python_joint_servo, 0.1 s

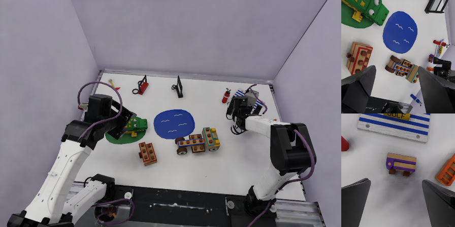R joints 9 103 55 9 35 17, 445 -313 82, 72 -45 -53, -47 -88 10, 85. L joints -11 51 58 -52 0 -68, 241 231 244, 69 -12 -72, 58 -49 65, 73. Camera -135 50 882, 56 2 -83, 7 -100 3
right.servo_j([0.166, 1.806, 0.958, 0.150, 0.606, 0.297])
right.gripper.move(0.085)
left.servo_j([-0.200, 0.889, 1.011, -0.912, -0.008, -1.182])
left.gripper.move(0.073)

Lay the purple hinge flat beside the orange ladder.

right.servo_j([0.140, 1.876, 0.922, 0.392, 0.658, 0.319])
left.gripper.move(0.074)
